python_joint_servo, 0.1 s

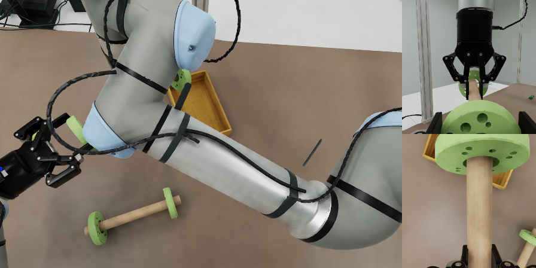R joints 41 -11 71 -110 115 107, 541 103 309, 0 0 -100, -72 -70 0, 27. L joints -25 -96 -103 -196 -64 -16, 436 211 335, 70 -72 0, -72 -70 0, 85. Camera 227 -29 834, 39 -2 -92, 4 -100 4
right.servo_j([0.709, -0.197, 1.241, -1.925, 1.999, 1.866])
right.gripper.move(0.027)
left.servo_j([-0.431, -1.676, -1.804, -3.428, -1.118, -0.284])
left.gripper.move(0.085)

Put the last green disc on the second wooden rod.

right.gripper.move(0.008)
left.servo_j([-0.435, -1.682, -1.800, -3.426, -1.121, -0.285])
left.gripper.move(0.062)
